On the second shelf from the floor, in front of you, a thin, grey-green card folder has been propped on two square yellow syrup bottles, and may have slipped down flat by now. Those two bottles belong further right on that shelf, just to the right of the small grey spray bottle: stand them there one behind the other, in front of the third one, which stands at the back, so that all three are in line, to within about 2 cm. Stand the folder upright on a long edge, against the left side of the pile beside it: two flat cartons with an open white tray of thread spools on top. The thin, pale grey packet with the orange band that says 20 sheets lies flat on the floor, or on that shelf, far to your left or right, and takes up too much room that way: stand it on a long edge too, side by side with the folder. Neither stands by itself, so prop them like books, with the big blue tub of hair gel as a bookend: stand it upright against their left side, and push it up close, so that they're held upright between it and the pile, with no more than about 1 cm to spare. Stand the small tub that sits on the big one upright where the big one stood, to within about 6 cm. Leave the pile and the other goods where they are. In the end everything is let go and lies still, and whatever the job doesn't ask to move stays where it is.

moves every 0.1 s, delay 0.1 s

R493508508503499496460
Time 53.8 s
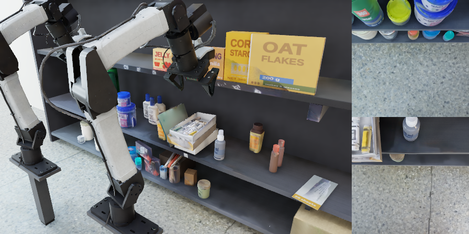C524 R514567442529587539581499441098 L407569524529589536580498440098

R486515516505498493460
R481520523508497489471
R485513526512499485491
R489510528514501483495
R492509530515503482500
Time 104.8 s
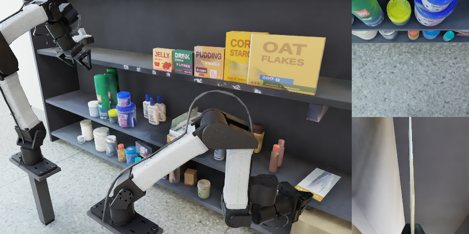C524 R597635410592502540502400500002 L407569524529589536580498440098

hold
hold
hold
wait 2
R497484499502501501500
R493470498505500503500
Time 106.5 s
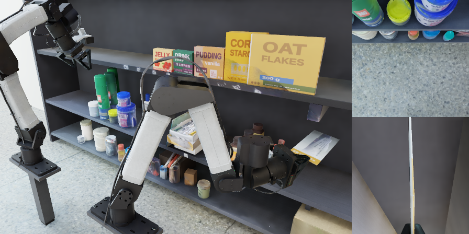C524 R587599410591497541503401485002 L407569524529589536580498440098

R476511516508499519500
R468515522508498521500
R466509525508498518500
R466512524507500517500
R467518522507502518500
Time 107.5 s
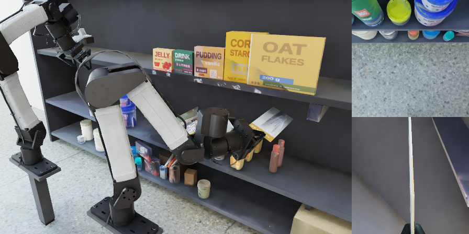C524 R559593429586505550524408469002 L407569524529589536580498440098

R468522517504504517500
R468523516503505517500
R469522515503505517500
R468523515503506517500
R469525514502506518500
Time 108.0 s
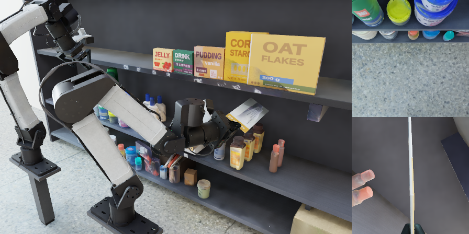C524 R543591439584507554532414461002 L407569524529589536580498440098

R469526514501506518500
R470525513500506517500
R470525512499507516500
R470525512499507516500
R471524511498507515500
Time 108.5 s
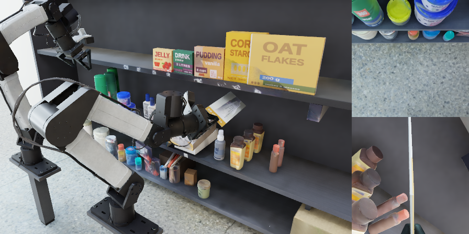C524 R528592450580512559544422456002 L407569524529589536580498440098

R472522511498508514500
R472519511498508513500
R473513512499508512500
R475507513500508511500
R476503515501508509500
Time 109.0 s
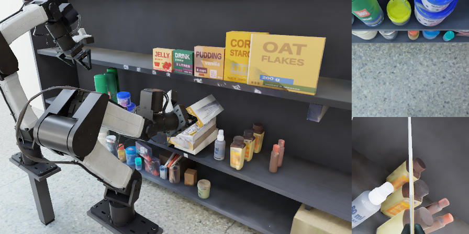C524 R513596460576520562556431454002 L407569524529589536580498440098

R475504516500508509500
R474506516499508508500
R475504516500507508500
R475503516500507507500
R475503516500507507500 L506511501505498498500
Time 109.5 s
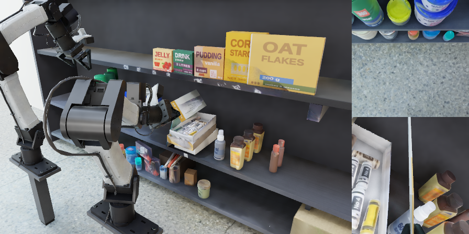C524 R499595470572524565565442451002 L407569524529589536580498440098

R473503517499507506500 L512522502509496495500
R473503517499507506500 L517531503514494493500
R473503517499506505500 L520526509520492490500
R473504517499506505500 L522521516523490488500
R473505517499506504500 L524518520524489487500
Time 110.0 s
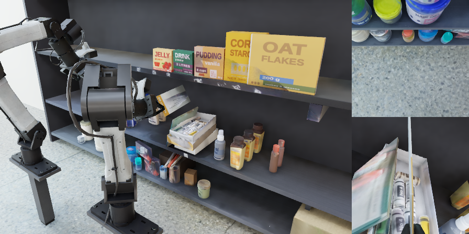C524 R485594481568527568572453448002 L412585520532584543580500441098

R473510517500505506500 L524517522525488486500
R474514517501505507500 L524516522525488486500
R479524515503505509500 L523515522526487485500
R482531515505504511500 L524512522526487484500
R490538511507504512500 L523510521526486483500
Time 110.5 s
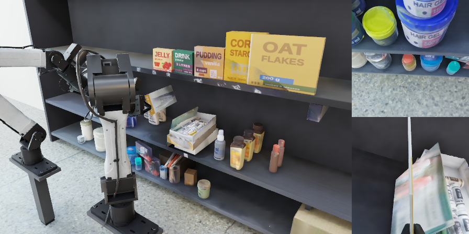C524 R474600490563532571577468445002 L420602521535571561584505446098

R494540509510503514500 L523508520526486482500
R497546506510502515500 L523506520527486481500
R500549504510501515500 L523508520526486481500
R502545505510501515500 L521507519524486482500
R504539504510501513500 L518499517523487481500
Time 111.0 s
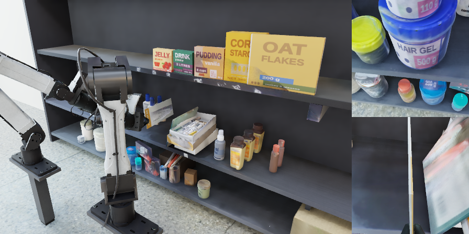C524 R472616492558534574580491441002 L428619523534553577589509454098

R503531505509501511500 L516490516522489480500
R501520504506500507500 L511481514518491482500
R501517503504500506500 L508481511515492484500
R501518501502500505500 L507483509513492485500
R502523499500501504500 L505493505511493489500
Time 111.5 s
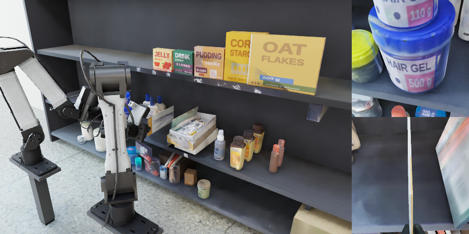C524 R473622495553531579580510441002 L433620526535536587592505461098

R503526497497501502500 L502497504509494491500
R503523497497501502500 L501494503509494491500
R503522497497501502500 L501493503509495491500
R503523497497501501500 L501495502508495492500
R503524496496501501500 L500496502507495493500
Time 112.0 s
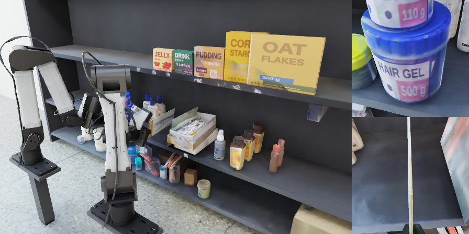C524 R473626495552530580580517442002 L435624526533529590593503464098

R503521496495501500500 L499494502506496494500
R503517496495501499500 L498492501505497495500
R502515496494501498500 L497491501504497496500
R502516495493501498500 L496494500503497498500
R502517494493501498500 L496496500503497499500
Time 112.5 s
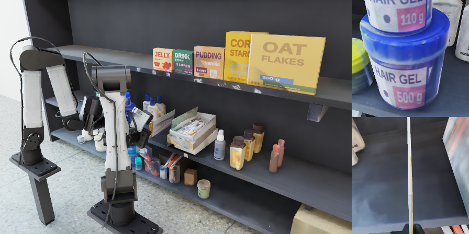C524 R473627496551529581579520443002 L436623527533525591594500466098

R502518494492501498500 L496496499503498499500
R502516494493501498500 L496498500
R502512495494501498500 L497500500
R502509496495501498500
R502507496496501498500
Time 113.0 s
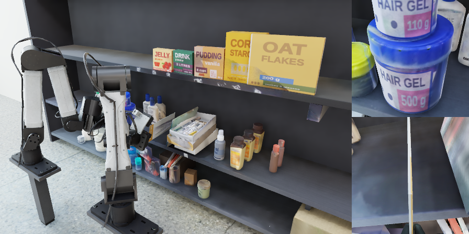C524 R473630495551532580579517442002 L435622527531522592595500468098

R502504497497501498500
R502501498
hold
hold
R501498500
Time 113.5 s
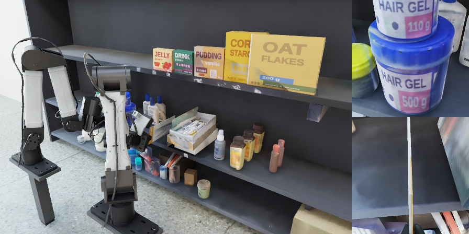C524 R474632494552534579579515441002 L435622527531521592595500468098

R501498500
hold
hold
hold
hold
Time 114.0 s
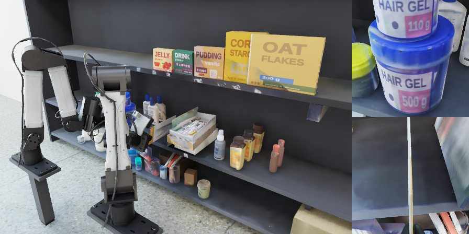C524 R474632494553534578579515440002 L435622527531521592595500468098

hold
R509501500504499504500
R519503500507498508500
R525504500509497511500
R522503504511496512500
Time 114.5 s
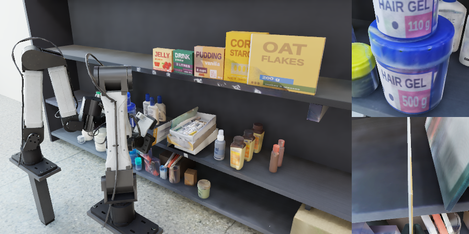C524 R481634492555535576576517438002 L435622527531521592595500468098

R512498508513493512500
R506495510513492512500
R503495508512493511500
R502494508510495509500
R499498506509495507500
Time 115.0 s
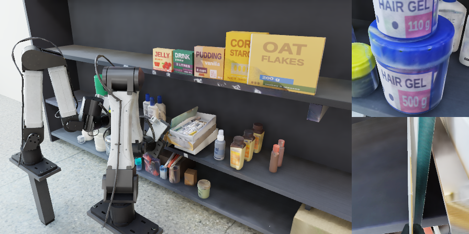C524 R488635492549534580576528441002 L435622527531521592595500468098

R498500505507496506500
R497502504506496505500
R497501503506497504500
R497503503505497504500
R497502502504497504515
